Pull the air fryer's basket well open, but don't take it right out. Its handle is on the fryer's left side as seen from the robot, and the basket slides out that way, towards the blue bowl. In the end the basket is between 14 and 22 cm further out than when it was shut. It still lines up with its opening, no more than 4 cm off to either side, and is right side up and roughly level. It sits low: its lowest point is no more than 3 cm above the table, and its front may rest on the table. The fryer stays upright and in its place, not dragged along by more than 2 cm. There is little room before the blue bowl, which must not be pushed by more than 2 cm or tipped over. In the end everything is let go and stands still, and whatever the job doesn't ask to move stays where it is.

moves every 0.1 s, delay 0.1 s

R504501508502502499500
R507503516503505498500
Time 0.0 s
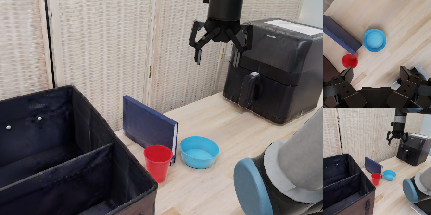C529 R535569425500600496600499497085

R515506533507510497500
R522509548510514495500
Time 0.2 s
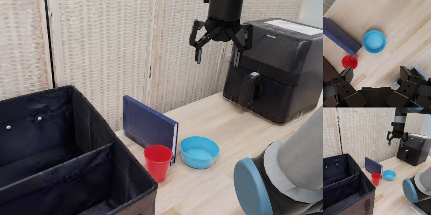C529 R535569426501600497600499495085

R530514564513519493500
R537517577516522492500
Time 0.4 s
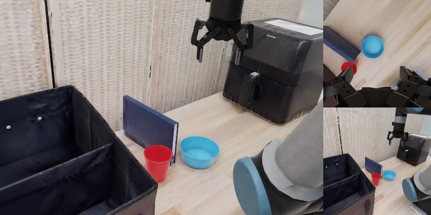C529 R537569432502600501599498490085

R542520585518525491500
R545523589519526490500
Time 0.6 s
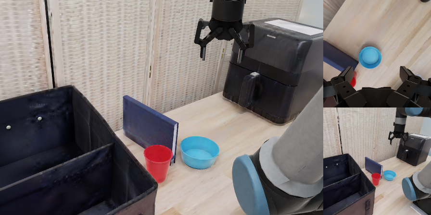C529 R541571440506600507598495481085

R547525591519527490500
R548527591519528490500
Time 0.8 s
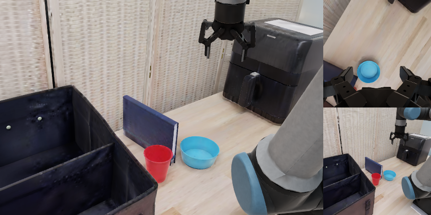C529 R546573451511598514595494470085

R549530590519528490500
R549532589520528490500
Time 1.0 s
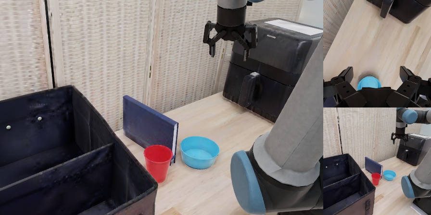C529 R552576463517596521591493459085

R550537587520528490500
R551540584520528490500
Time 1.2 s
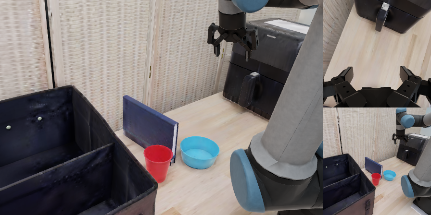C529 R558579474524594526585493448085

R549543574518526491500
R546545564517524492500
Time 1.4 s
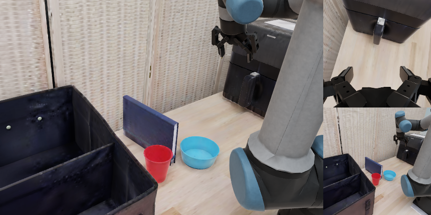C529 R564583484531590531579494438085

R538541548513520493500
R531537535511516495500
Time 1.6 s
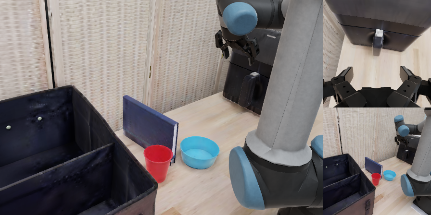C529 R569588493537586534572497430085

R521527521507511496500
R514519511504507498500
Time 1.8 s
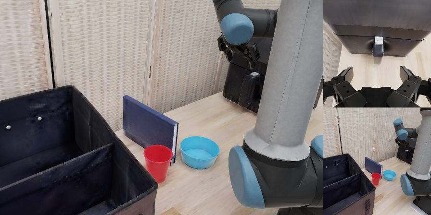C529 R573592498542584536567499425085

R508512504502504499500
R504508501
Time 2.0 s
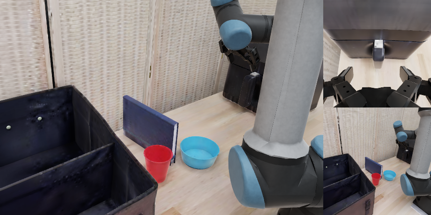C529 R575594500544582537564500423085

R503506499
R502505498
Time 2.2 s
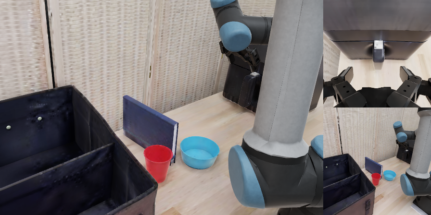C529 R575595500544582537563501423085

R502504498
R501503498
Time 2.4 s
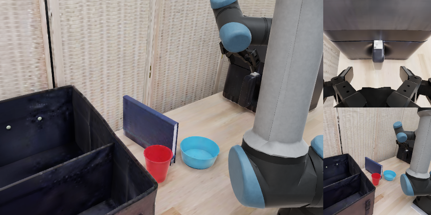C529 R575596500544582537563501422085

hold
hold
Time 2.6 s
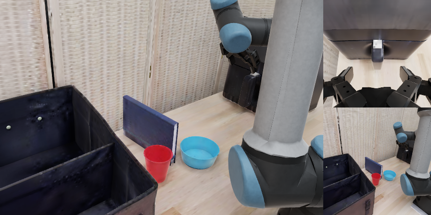C529 R576596500544582536563500422085

hold
hold
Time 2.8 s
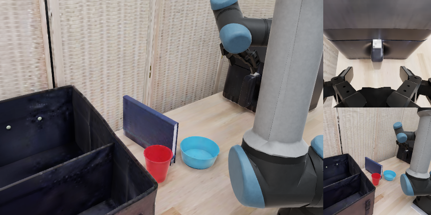C529 R576596500545582536563500422085

hold
R503505503500499500495
R507512506500499500495
R514523511499500500487
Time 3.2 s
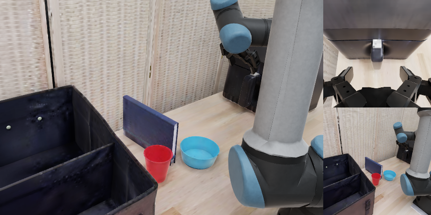C529 R576597500544582536563500422085

R520533515499500500487
R524539518499500500484
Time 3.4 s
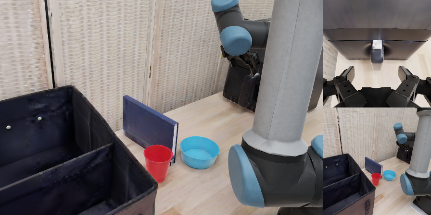C529 R577599501544582536563500422080

R525542519500500500484
R523539517500500500485
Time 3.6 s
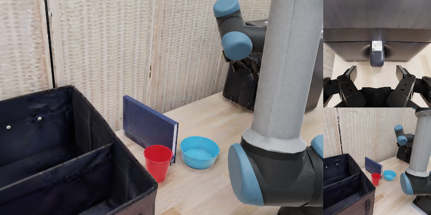C529 R580603503545582536563500422072

R520535515500500500486
R516527512500500500488
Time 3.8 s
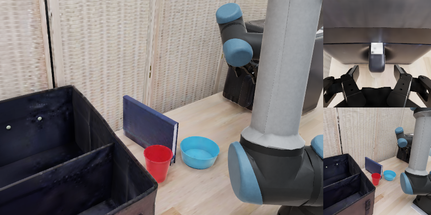C529 R583608505545582536563500422064

R512521509500500500488
R507513506500500500460
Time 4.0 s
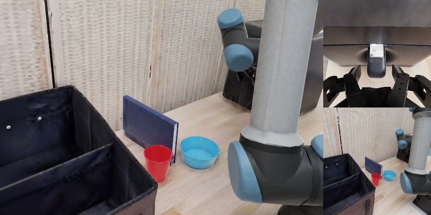C529 R585612507545582535563500422058

R504507503500499500460
R501503502500499500460
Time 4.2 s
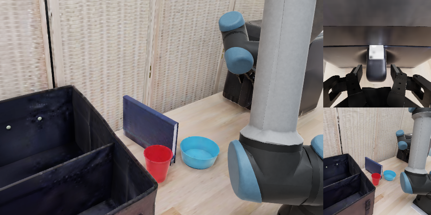C529 R586613508545582535563500422052

R500501501500499500460
R500501500500500500464
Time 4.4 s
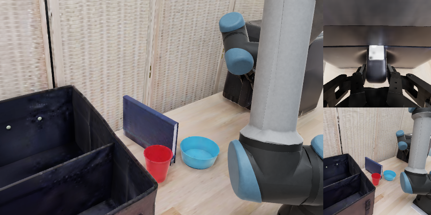C529 R586614508545582536563500422034

R499499499500500500469
R499499499500500500469
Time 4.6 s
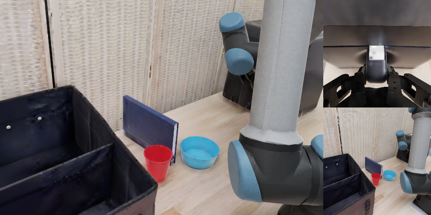C529 R586614508545582536563500422031

R499499499500500500469
R498499498
R496499496
R491499493
R486499489
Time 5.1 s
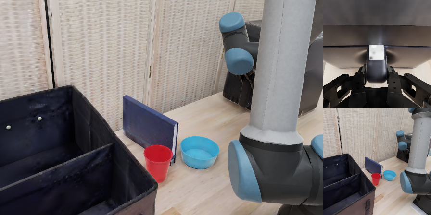C529 R586614507545582536563500422031

R477499483
R470499477
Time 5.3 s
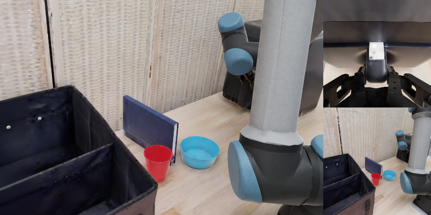C529 R585614506545582535563500422031

R461499470
R455499464
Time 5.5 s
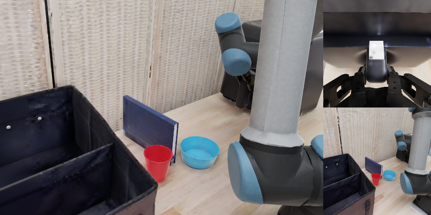C529 R582614504545582535563499422031

R450498461
R447498458
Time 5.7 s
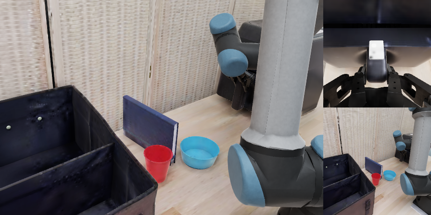C529 R577614500545582535563499422031

R448499459
R449500459501499499490
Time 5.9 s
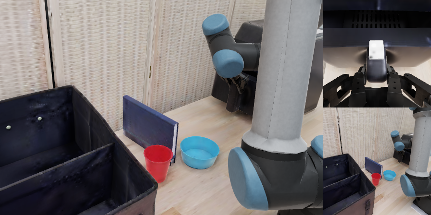C529 R570614495545582535563499422031

R453504463503500497490
R457508466504500495490
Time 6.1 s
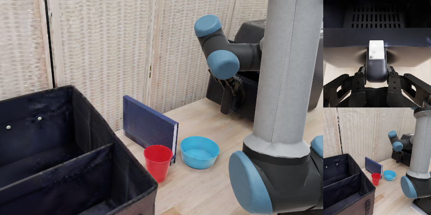C529 R564614490545582535563499422031

R464512472506500493490
R470516477507500492490
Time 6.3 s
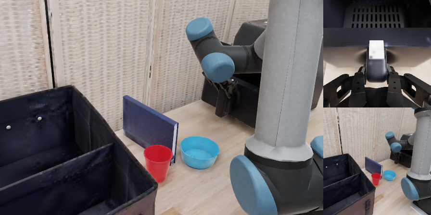C529 R559615485546581536563499422031

R478517483507499491490
R484517488507499492490
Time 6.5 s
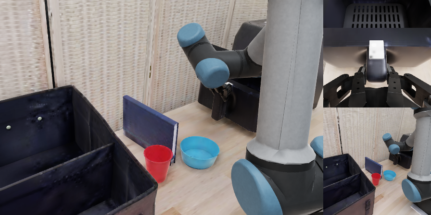C529 R555617482549578538563499422031

R490515493506499493490
R494512496505500494490
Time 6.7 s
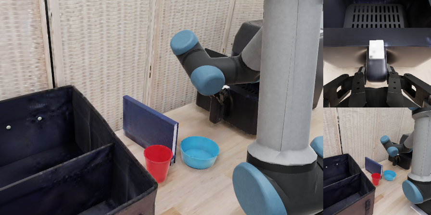C529 R553619481552575541563499422031

R496508499504500496490
R498505500502500498490
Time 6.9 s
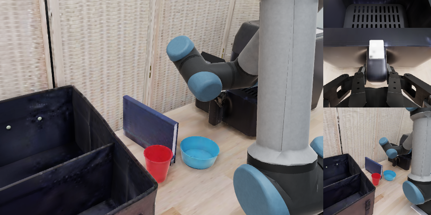C529 R552620480553573542563499422031

R499502501
hold
